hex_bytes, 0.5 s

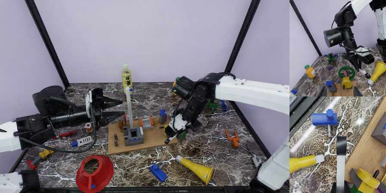R 126 507 360, -35 93 -14, -63 -12 77, 9. L -85 343 344, 96 3 28, 25 32 -91, 37. Camera 653, -1 65 76, 100 1 0

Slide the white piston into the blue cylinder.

93091D6FC6F78CE8ADFFF8008008008008008009D5
